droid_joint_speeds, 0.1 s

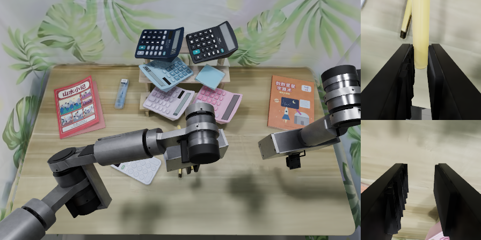R joints 7 53 8 -104 77 81 -99, 354 -185 134, 17 3 -98, -17 98 0, 24. L joints 11 100 -41 -75 -52 110 -102, 326 41 99, -2 0 -100, 23 -97 -1, 11. Camera 118 81 779, 46 -2 -89, -2 -100 1

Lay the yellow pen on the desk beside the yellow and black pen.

[0.00, 0.00, 0.00, 0.00, 0.00, 0.00, 0.00, 0.66, -0.16, 0.14, 0.15, 1.03, 0.14, -0.60, 0.37, 0.89]
